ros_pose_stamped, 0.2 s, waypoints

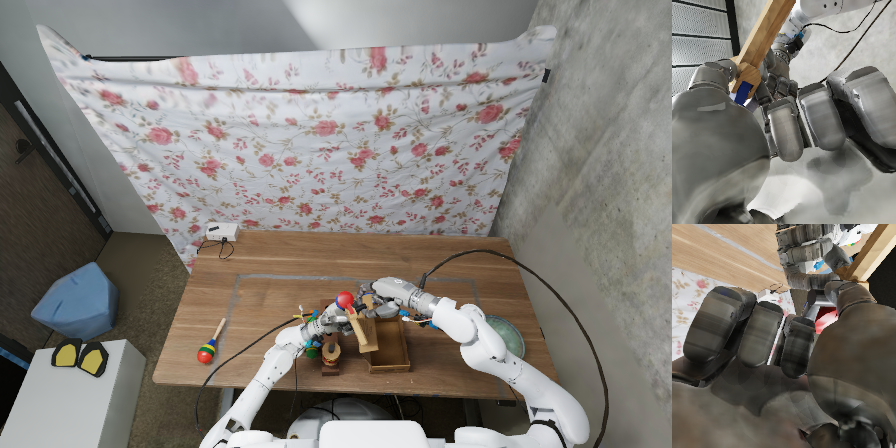R 385 -13 436, -8 58 -81, -97 -22 -6, 10, tips -52 -153 230, -52 -172 232, -29 -144 135, -8 -146 131, 11 -151 124. L 370 17 417, -65 -38 66, 47 -88 -5, 19, tips -65 151 222, -66 180 222, -32 151 125, -12 153 123, 9 160 116. Camera -103 62 1332, 67 0 -75, 0 -100 0
right_pose: {position: {x: 0.3851, y: -0.0128, z: 0.4360}, orientation: {x: -0.749, y: 0.587, z: 0.220, w: 0.214}}
right_gripper: {position: 0.0102}
right_thumb: {thumb_x: -0.0518, thumb_y: -0.1529, thumb_z: 0.2302}
right_index: {index_x: -0.0517, index_y: -0.1721, index_z: 0.2318}
right_middle: {middle_x: -0.0290, middle_y: -0.1436, middle_z: 0.1346}
right_ring: {ring_x: -0.0077, ring_y: -0.1461, ring_z: 0.1306}
right_little: {little_x: 0.0112, little_y: -0.1514, little_z: 0.1240}
left_pose: {position: {x: 0.3700, y: 0.0168, z: 0.4165}, orientation: {x: 0.392, y: 0.119, z: -0.888, w: 0.210}}
left_gripper: {position: 0.0194}
left_thumb: {thumb_x: -0.0653, thumb_y: 0.1514, thumb_z: 0.2216}
left_index: {index_x: -0.0660, index_y: 0.1802, index_z: 0.2224}
left_middle: {middle_x: -0.0318, middle_y: 0.1509, middle_z: 0.1255}
left_ring: {ring_x: -0.0119, ring_y: 0.1533, ring_z: 0.1229}
left_little: {little_x: 0.0088, little_y: 0.1602, little_z: 0.1159}

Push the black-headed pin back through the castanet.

right_pose: {position: {x: 0.3823, y: -0.0078, z: 0.4367}, orientation: {x: -0.754, y: 0.581, z: 0.221, w: 0.212}}
right_gripper: {position: 0.0000}
right_index: {index_x: -0.0514, index_y: -0.1714, index_z: 0.2315}
right_middle: {middle_x: -0.0290, middle_y: -0.1437, middle_z: 0.1345}
right_ring: {ring_x: -0.0076, ring_y: -0.1460, ring_z: 0.1307}
left_pose: {position: {x: 0.3700, y: 0.0164, z: 0.4163}, orientation: {x: 0.392, y: 0.119, z: -0.888, w: 0.209}}
left_gripper: {position: 0.0000}
left_thumb: {thumb_x: -0.0655, thumb_y: 0.1510, thumb_z: 0.2218}
left_index: {index_x: -0.0658, index_y: 0.1798, index_z: 0.2223}
left_middle: {middle_x: -0.0318, middle_y: 0.1509, middle_z: 0.1254}
